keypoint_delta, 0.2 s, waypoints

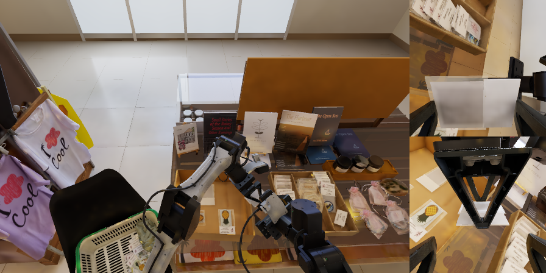R 212 677 302, -28 58 76, 75 -36 55, 88. L 188 711 366, 63 68 -37, 22 -61 -76, 78. Camera 876, 1 74 67, 100 -2 0

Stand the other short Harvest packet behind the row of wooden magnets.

R498498507495491509501480509 L502483494500498503506493491
